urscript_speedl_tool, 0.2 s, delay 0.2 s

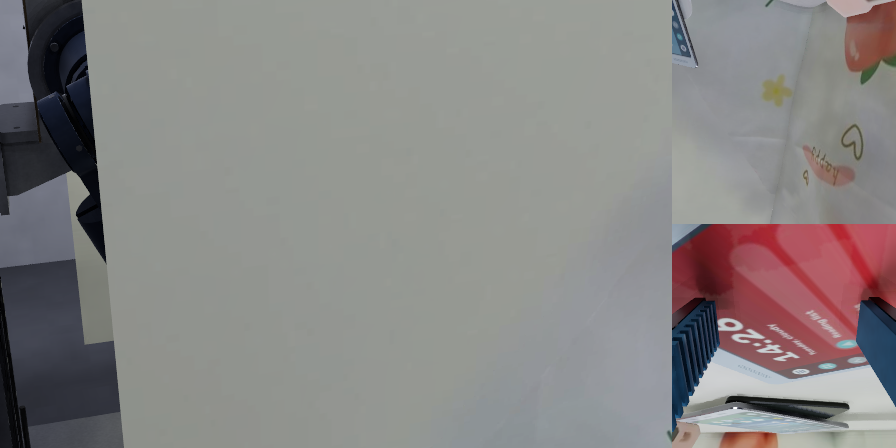R -68 717 1522, -1 77 64, -100 2 -4, 49. L 201 573 1580, 49 27 -83, 82 20 54, 92. Camera 742, 0 37 93, 100 0 0

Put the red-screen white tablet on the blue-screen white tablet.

speedl(in_tool([0.028, 0.023, -0.032, 0.00, 0.00, 0.00]), a=5) # right
rq_move(117) # right
speedl(in_tool([0.000, 0.000, 0.000, 0.00, 0.00, 0.00]), a=5) # left
rq_move(0) # left
